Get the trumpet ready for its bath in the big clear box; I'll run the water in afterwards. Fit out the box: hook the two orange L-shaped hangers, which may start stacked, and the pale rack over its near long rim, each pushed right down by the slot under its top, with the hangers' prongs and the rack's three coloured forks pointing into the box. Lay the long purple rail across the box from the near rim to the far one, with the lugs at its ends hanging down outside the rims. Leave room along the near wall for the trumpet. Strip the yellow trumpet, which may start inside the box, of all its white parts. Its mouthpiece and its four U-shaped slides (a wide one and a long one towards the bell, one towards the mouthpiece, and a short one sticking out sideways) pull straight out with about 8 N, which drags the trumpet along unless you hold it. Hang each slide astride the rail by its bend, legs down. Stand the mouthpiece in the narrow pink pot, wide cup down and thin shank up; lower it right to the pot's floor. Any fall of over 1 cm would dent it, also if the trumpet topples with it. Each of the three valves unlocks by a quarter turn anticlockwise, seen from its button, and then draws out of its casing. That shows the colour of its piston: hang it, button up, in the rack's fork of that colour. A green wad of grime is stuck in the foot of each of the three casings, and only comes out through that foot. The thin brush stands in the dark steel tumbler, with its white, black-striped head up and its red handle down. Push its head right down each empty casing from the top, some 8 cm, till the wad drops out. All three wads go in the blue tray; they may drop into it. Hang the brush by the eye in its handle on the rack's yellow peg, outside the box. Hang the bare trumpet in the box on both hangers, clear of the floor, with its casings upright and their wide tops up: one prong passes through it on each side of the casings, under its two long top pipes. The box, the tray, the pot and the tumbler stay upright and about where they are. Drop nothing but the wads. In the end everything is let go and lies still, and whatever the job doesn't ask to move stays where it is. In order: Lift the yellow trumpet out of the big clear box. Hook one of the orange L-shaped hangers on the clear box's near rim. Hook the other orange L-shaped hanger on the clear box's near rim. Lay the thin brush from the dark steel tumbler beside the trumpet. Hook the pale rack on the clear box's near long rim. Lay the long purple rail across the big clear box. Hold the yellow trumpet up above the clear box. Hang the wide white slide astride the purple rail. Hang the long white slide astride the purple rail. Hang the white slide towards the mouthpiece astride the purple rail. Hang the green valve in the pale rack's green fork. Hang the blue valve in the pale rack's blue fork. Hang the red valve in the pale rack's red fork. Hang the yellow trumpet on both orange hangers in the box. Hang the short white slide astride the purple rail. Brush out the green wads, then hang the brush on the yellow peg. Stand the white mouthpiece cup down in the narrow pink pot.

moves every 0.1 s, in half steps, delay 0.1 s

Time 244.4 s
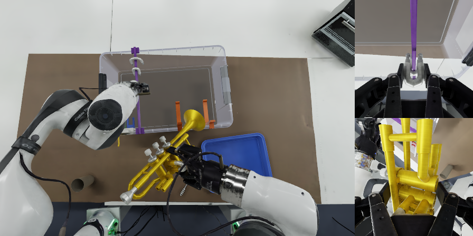C583 R496631235417549527513565425076e592586109 L459666306495587550400499492035e407591170

R481508507537492502490 L499496502
R482506510535494501490 L499496497
R481504511535492501490 L499498494
R487504509526496500490 L499498494
R488500507523496501490 L499500494
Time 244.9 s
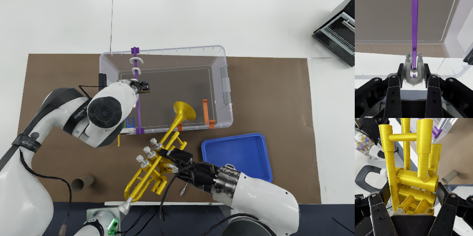C583 R490633236414540530516579441076e592585111 L460665307496587550400500492035e407591171

R487494509523498501490 L499500494
R486492507523498501490 L499500494
R483492508523496501490 L497500493
R483492508525496502490 L496500495
R486492510521498501490 L496500495
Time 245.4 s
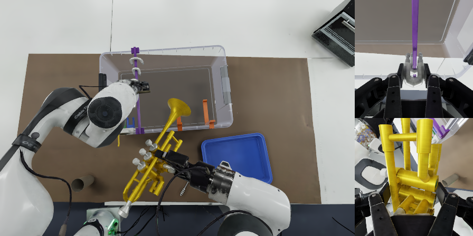C583 R487634236412535531517585451076e592585113 L460665307496587550400500492035e407591171

R493492510514500500490 L496500495
R496492509510502499490 L496500495
R500490507508502498490 L496500495
R500490507508504498490 L496500495
R501490506508504498490 L496500495
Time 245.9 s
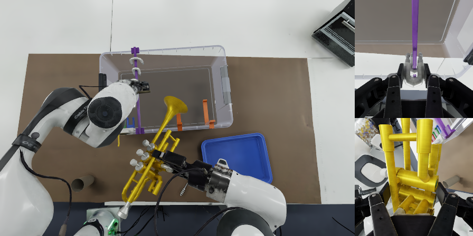C583 R486634236411533531517588455076e592584115 L460665307496587550400500492035e407591171

R501492506508504498490 L496498495
R501492503 L496498495
R501494503 L498498496
R503496502 L498498496
R505498503 L498498496
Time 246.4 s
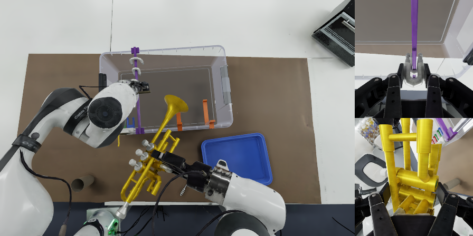C583 R485633236412533533517589458076e592584115 L460665307495587550400499492035e407591171

R503500502
hold
hold
hold
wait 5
L499504502
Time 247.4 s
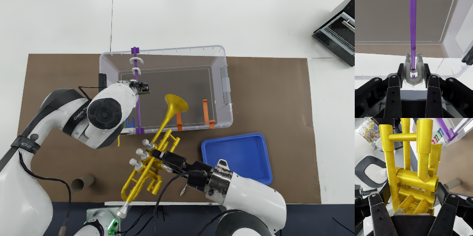C583 R486633237412532534517589458076e592584115 L459665306495587550400499492035e407591170

L496508502503500499490
L497512501
L499514502
L500514504
L501514506
L502516508
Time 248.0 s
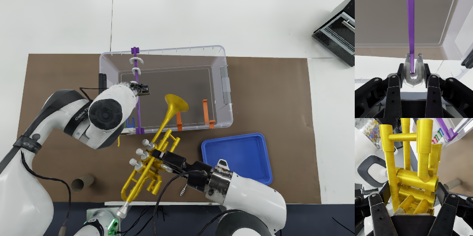C583 R486633237412532534517589458076e592584115 L458668305495587549400499492035e407591170

L502518508
L501520510
L501522510
L500524512
L500524514
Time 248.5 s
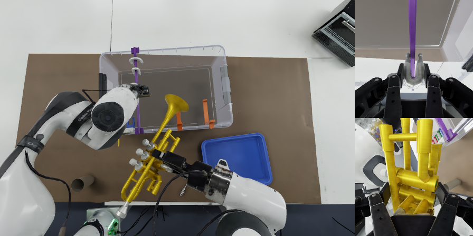C583 R486633237412532534517589458076e592584115 L458670305494587549400498492035e407591170

L502524516
L504524517
L504526517
L504528519
L506530520
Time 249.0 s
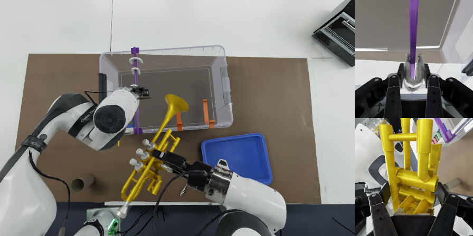C583 R486633237412533534517589458076e592584115 L458673304494587549400498491035e407591170

L508530522
L506534520
L504538519
L508536522
L508534522
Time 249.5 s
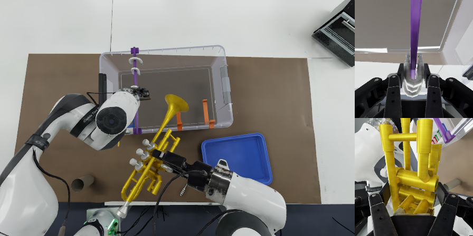C583 R486633237412533534517589458076e592584115 L458676304494587550400498491035e406591171

L508532522
L510532521
L510526521
L510520521
L511516519
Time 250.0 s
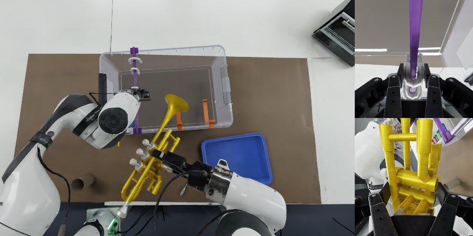C583 R486633237412533534517589458076e592584115 L457680304494587549400498491035e406592173

L511514519
L511512516
L510510514
L510508511
L500500500500500500490
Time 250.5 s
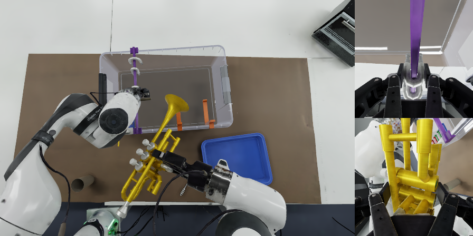C583 R486633237412533534517589458076e592584115 L457681305494586551400498491035e406592173

hold
hold
hold
L500500500500500500514
L500500500500500500513
L500500500500500500513
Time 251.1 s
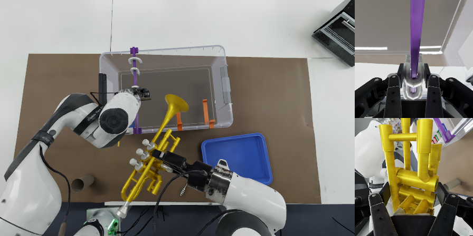C583 R486633237412533534517589458076e592584115 L457681305494586551400498491037e407592173

L500500500500500500508
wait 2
L501496498
L500496500
L500496500
L500496500
L498496499
L500472486
L502446471
L505424451492494497500
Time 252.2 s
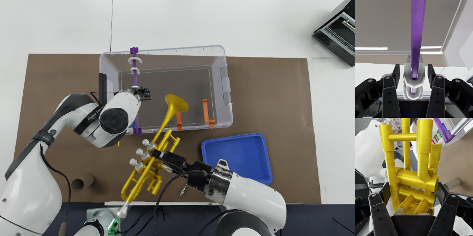C583 R486633237412533533517589458076e592584115 L458680305495586551400499492048e407592173

L508410432484488495500
L505406418472482492500
L508406414463480491500
L508412417457478486500
L513420425456478483500
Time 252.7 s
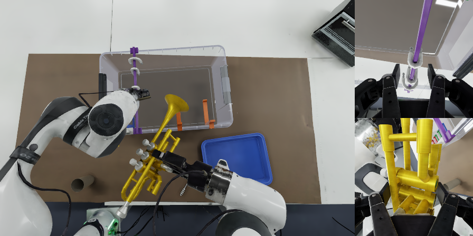C583 R486633237412533533517589458076e592584115 L460665296494591541402503479048e408589165

L517426433454478480500
L520432436454478480500
L523436441453476477500
L529440447453474477500
L536446452452474474494
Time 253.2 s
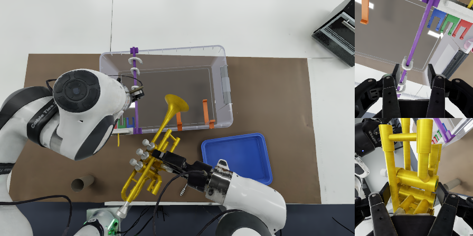C583 R486633237412533533517589458076e592584115 L459650284497598517408504460048e408589166

L539448454451474473494
L543448456452474471491
L542446458452474471500
L543446456452474471495
L544446454452474471500
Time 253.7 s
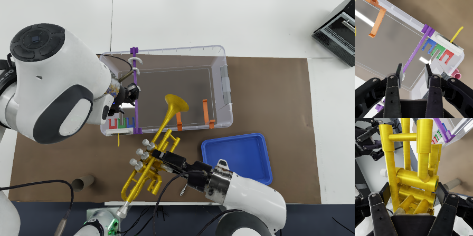C583 R486633237412533533517589458076e592584115 L461640276508599492419502441039e408593175

L545446453454476472495
L543446452454476472500
L544444450455476471495
L544444447455476471500
L541444443455476471500
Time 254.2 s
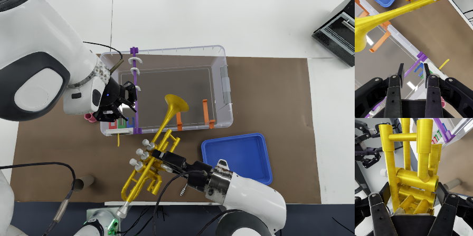C583 R486633237412533533517589458076e592584115 L466631268524593470433493426033e407599184

L536444440455476471500
L534446436456478472500
L531450437460482474500
L527460439466486478500
L522466440471490482500
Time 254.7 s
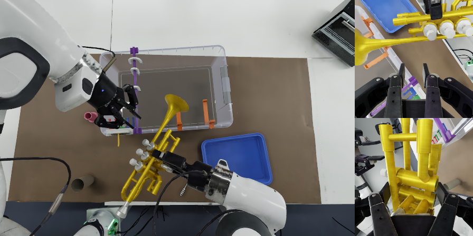C583 R486633237412533533517589458076e592584115 L472624261542579456447483417032e404601187

L519470441476492485500
L517470444483494486500
L515472448484496487500
L517474451487496487500
L518474454489494488500
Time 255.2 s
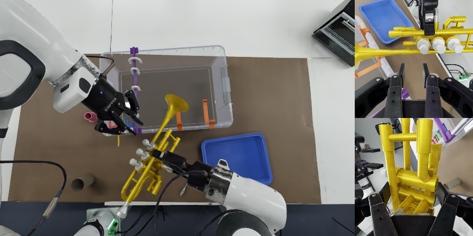C583 R486633237412532534517589458076e592584115 L474622256549571450451475416032e402599184

L518476457489494488500
L517478463491496487500
L513480468493498488500
L512482474497500491500
L511482476497500491500
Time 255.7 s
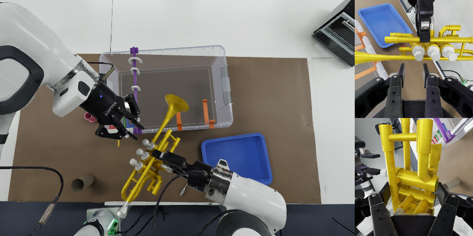C583 R486633237412533533517589458076e592584115 L476620253552568448454471416032e401597181

L511482479498500489500
L511480479498500489500
L507486481500500493500
L503492485
L501496491
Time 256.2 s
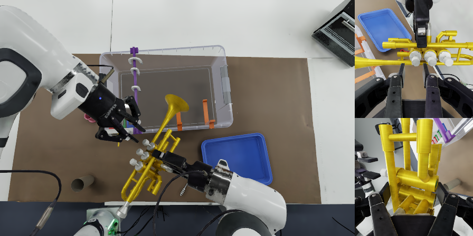C583 R486633237412533534517589458076e592584115 L477618251555565447454471416032e401595179

hold
hold
L500502504
L498502506
L500500504
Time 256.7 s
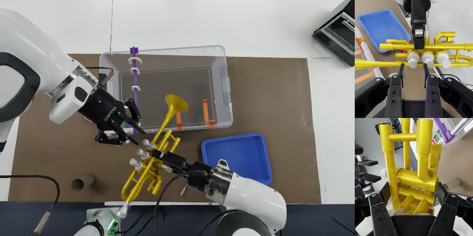C583 R486633237412533534517589458076e592584115 L477618250555565448453472416032e401594178

L500500504
L500500504
L500500504
L500500504
L500500504
L500500504
L500500504
L501500503
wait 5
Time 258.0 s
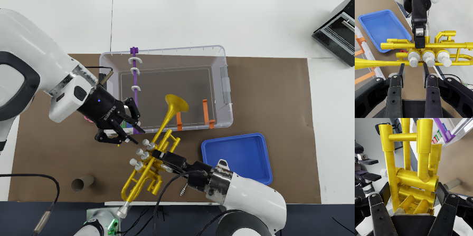C583 R486633237412533534517589458076e592584115 L477618250555565448453473416032e401595178

hold
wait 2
L510508492
L516514486
L520518484498502499500
L518520483
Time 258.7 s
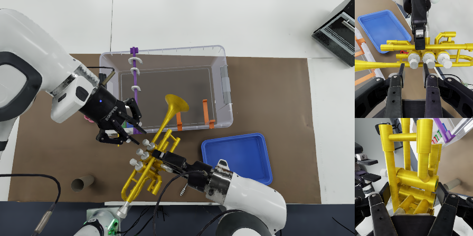C583 R486633237412533534517589458076e592584115 L478618250555565447452473417032e401595178

L517522485
L514520485
L514520485
L514520483
L512518482
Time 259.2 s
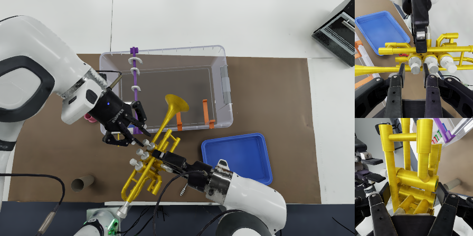C583 R486633237412533534517589458076e592584115 L481621248555564445450472418032e402595178

L509514482
L504510483503496502500
L500508486505496503500
L499506487505496503500
L499506487505496503500
